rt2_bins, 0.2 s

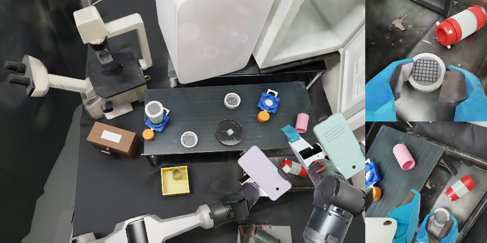R 274 -383 226, 60 -24 -77, -75 -52 -42, 64. L 230 -357 28, 43 -62 -66, -82 -57 1, 41. Camera 57 -44 910, 40 -2 -92, -5 -100 0

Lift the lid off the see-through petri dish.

0 141 145 129 115 128 153 121 128 129 127 128 128 128 255
